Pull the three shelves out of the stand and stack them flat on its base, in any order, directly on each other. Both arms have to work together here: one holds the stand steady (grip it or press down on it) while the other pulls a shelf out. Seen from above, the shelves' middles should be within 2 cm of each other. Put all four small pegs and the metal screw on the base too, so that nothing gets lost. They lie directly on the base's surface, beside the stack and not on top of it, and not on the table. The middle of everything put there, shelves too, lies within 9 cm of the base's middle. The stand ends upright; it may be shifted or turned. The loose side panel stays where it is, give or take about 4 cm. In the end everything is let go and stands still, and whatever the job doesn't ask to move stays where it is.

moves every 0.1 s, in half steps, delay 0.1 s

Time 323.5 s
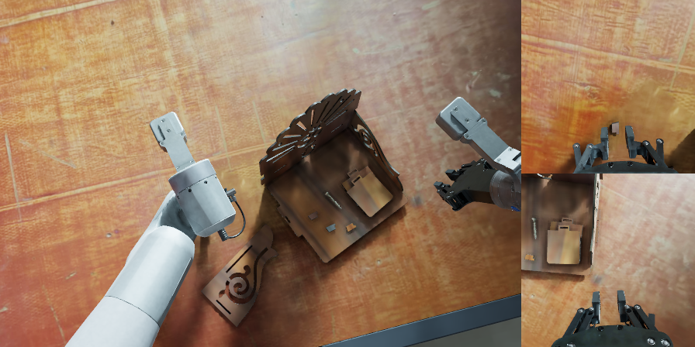C575 R570745314469590529569500572020e630650233 L474767305491598517587499550021e449677225

L500510502
L502510502
L502512502
L500510502
L500508502
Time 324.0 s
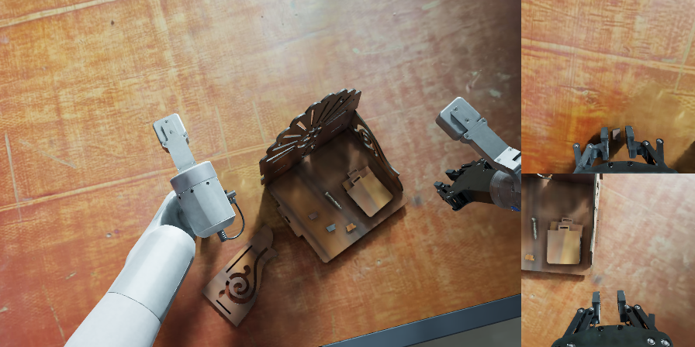C575 R570745314469590529569500572020e630650233 L474770305491598517588500548021e450676226

L500506500
L500506498
L500506500
L500504500e493496507
Le493496507
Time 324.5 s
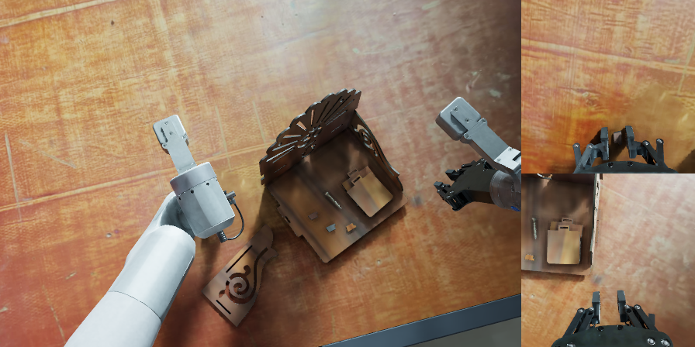C575 R570745314469590529569500572020e630650233 L474771305491598517588500548021e450676227

L496500499
L496502499
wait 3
L498504500
L498504498
L498506498
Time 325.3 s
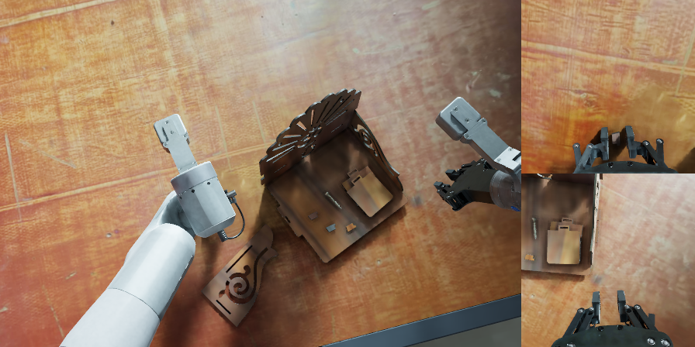C575 R570745314469590529569500572020e630650233 L474771306491598517588500548021e449676228

L498504498
L499504496
L499504496
L499504496
L499504496
L499504496
L499504496
L499504496
L499504496498500500494
L499504496498500500494
L499502496498500500489
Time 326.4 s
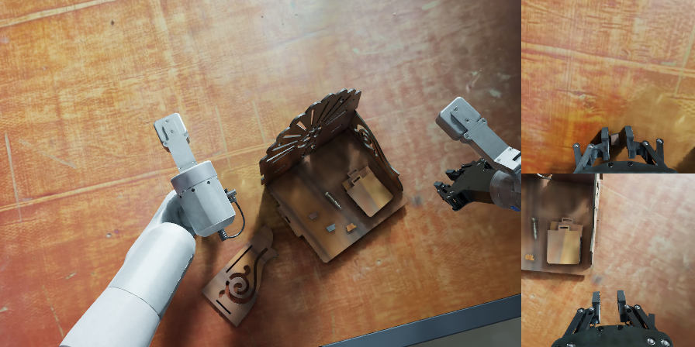C575 R570745314469590529569500572020e630650233 L474771306491598517588499548018e449676228

L499502496498500500491
L499502496500500500492
L499502496500500500495
L500500498500500500495
L500498498500500500495
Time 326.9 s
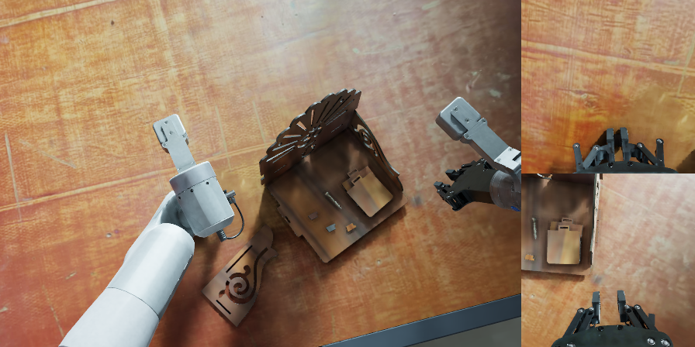C575 R570745314469590529569500572020e630650233 L474771305491598517588499548008e449676228

L500482498500502500504
L500468498
L502456498
L502452498
L502470500
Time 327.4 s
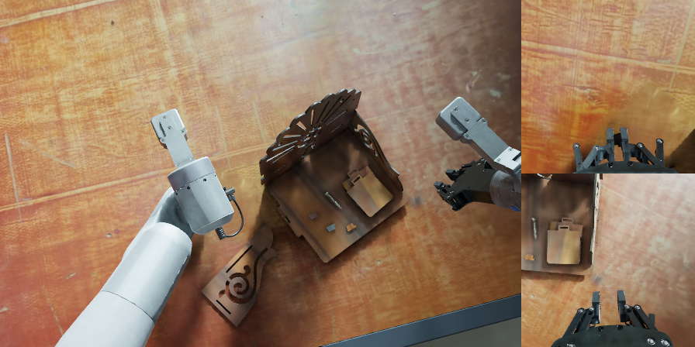C575 R570745314469590529569500572020e630650233 L474764305491598517588500548008e447676226

L500490500
L501500496
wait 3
L508498489498504500500
L513498484500510500500
L526496470500522500500
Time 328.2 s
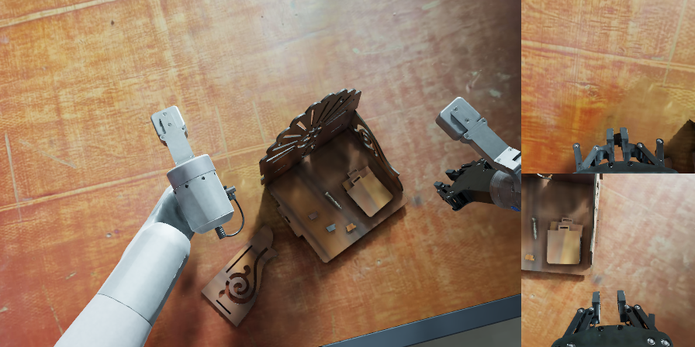C575 R570745314469590529569500572020e630650233 L475762304492598517589500546008e446676224

L537496458500530500500
L546494450500534500500
L549492446500536500500
L551492445500538500500
L549492446500538500500
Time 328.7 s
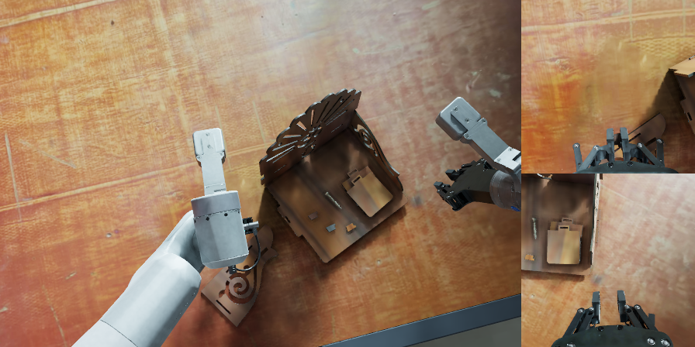C575 R570745314469590529569500572020e630650233 L485760293497598519598500520008e443677219

L549492446500538500500
L549492446500538500500e497504475
L550494463500538500500e504502491
L552498475498538500500
L548500515500538500500
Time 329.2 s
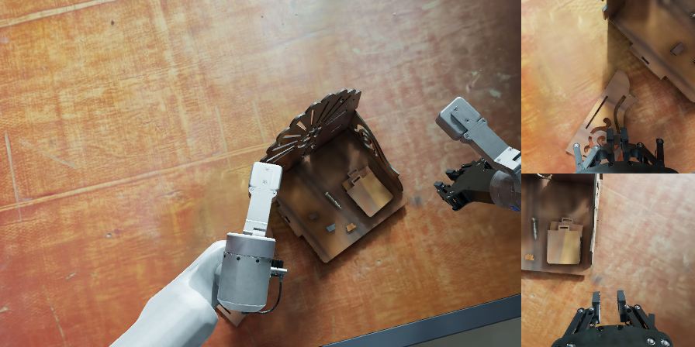C575 R570745314469590530569500572020e630650233 L497758281503598518599500485008e441676216

L545504543502538500500
L539506562502536500500
L539506564502534500500
L521502549502522502500
L522504547502522502500e512464578
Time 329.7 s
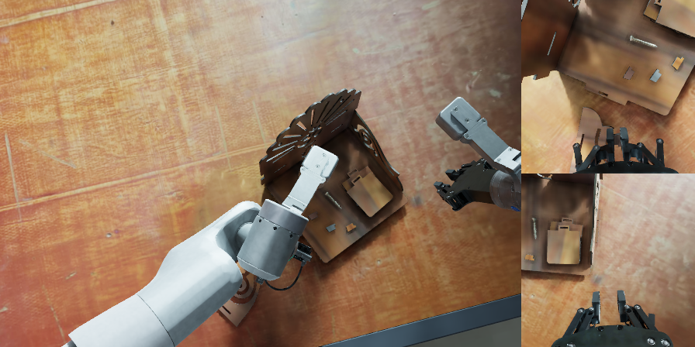C575 R570745314469590530569500572020e630650233 L509760291510598517590499456008e445673232

L530510555502530502500e521452592
L518502554504524503500
L519502550504522503500
L526506548502524502500
L525502550502522500500
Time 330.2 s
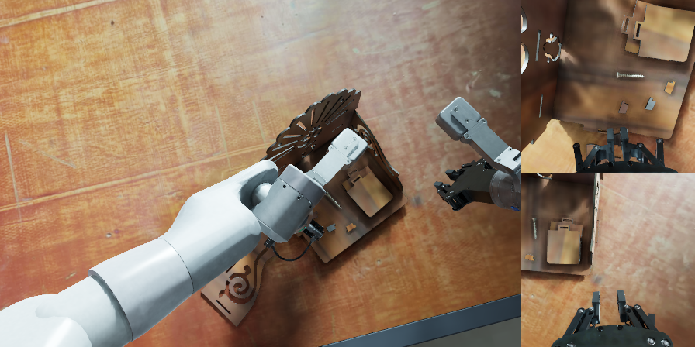C575 R570745314469590530569500572020e630650233 L515762302513598514578499437008e450664248

L516506542502518500500
L510508534502516502500
L513506529502514502500
L510504524502510502500
L503502515
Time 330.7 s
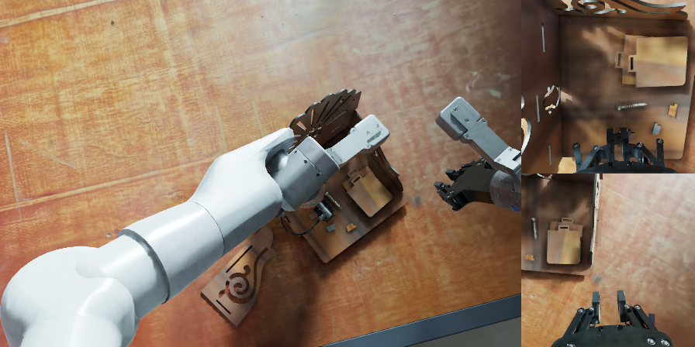C575 R570745314469590530569500572020e630650233 L520764310515598512568499426008e460658257

L502506511
L503510507502504500500
L505512507
L503512507
L501510504
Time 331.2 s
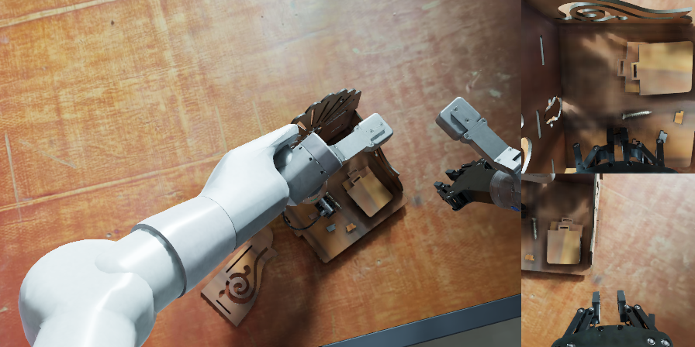C575 R570745314469590530569500572020e630650233 L521766312514598512566500425008e464657258

L502510500
L502508500
L502502500
hold
hold
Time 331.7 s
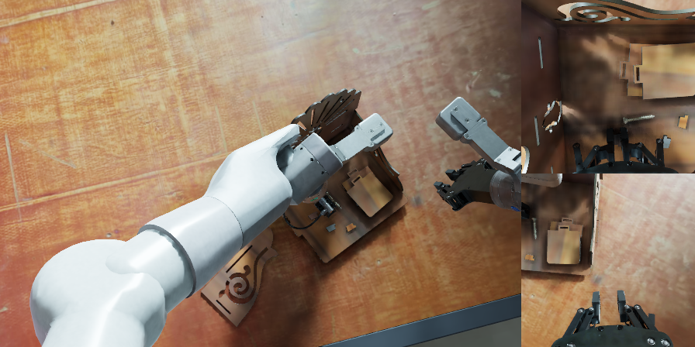C575 R570745314469590530569500572020e630650233 L521767312514598512566500425008e466657258

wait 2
L500500500500502500514
L500498500500502500513
L498488500500500500510
L498476502
L492458490
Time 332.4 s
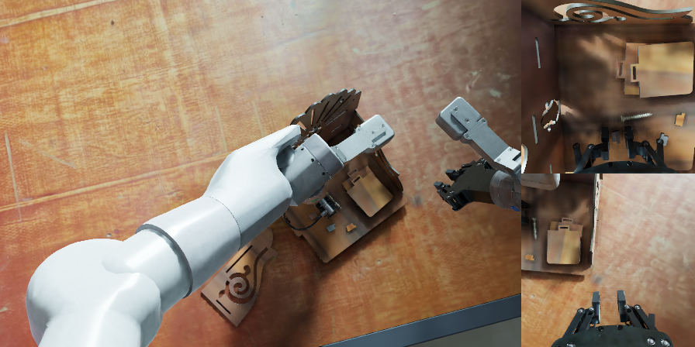C575 R570745314469590530569500572020e630650233 L521766311514598512565500424020e463657258

L488444479
L477434463
L473430450
L472434444
L474438442
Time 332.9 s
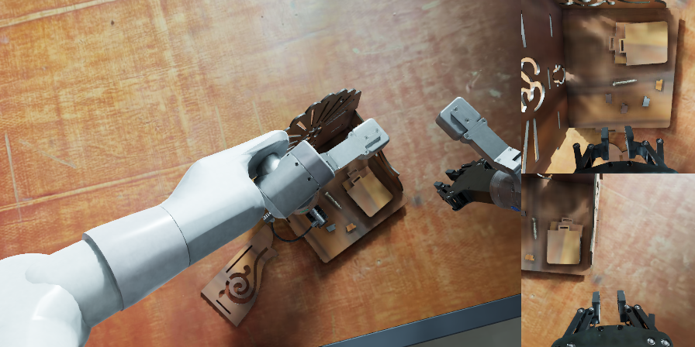C575 R570745314469590530569500572020e630650233 L515751303513598513565501424020e447657255

L482454458
L487470471e464482499
L495486485e480478510
L493494503
hold
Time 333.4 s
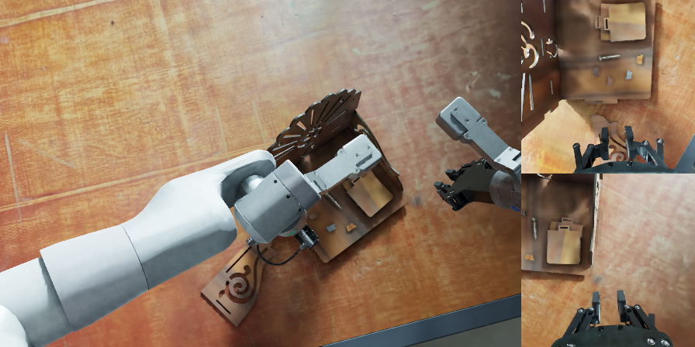C575 R570745314469590530569500572020e630650233 L512743295514598512565500424020e436657251

hold
hold
hold
hold
hold
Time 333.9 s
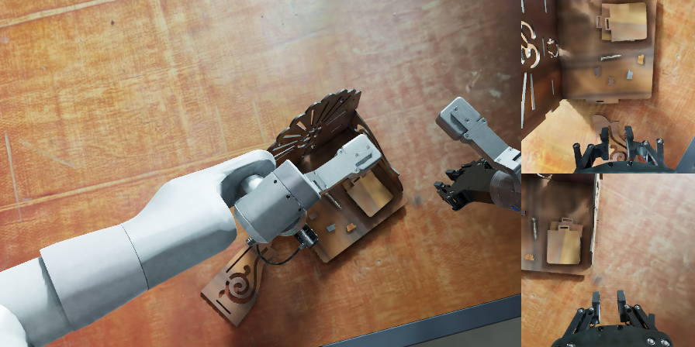C575 R570745314469590530569500572020e630650233 L512743295514598512565500424020e436656251

hold
hold
hold
hold
hold
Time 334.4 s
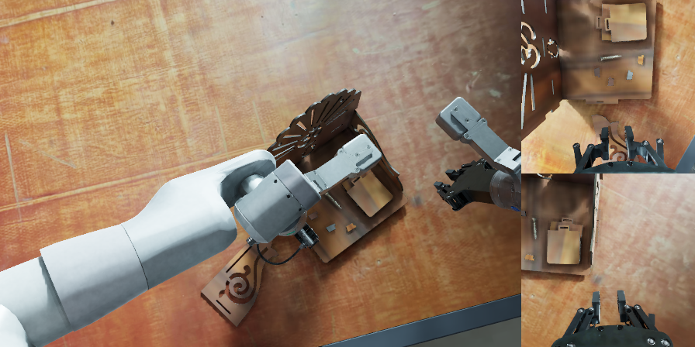C575 R570745314469590530569500572020e630650233 L512743295514598512565500424020e436656251

hold
hold
hold
hold
hold
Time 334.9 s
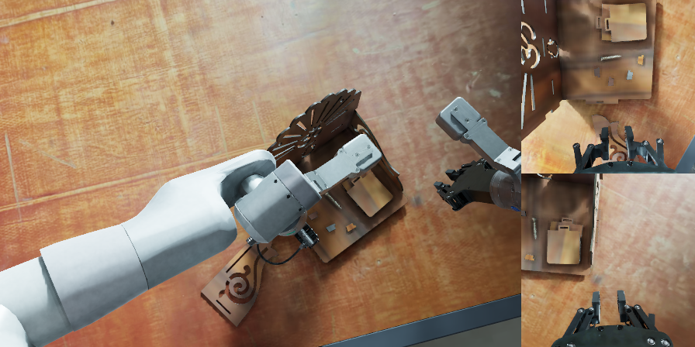C575 R570745314469590530569500572020e630650233 L512743295514598512565500424020e436656251

done
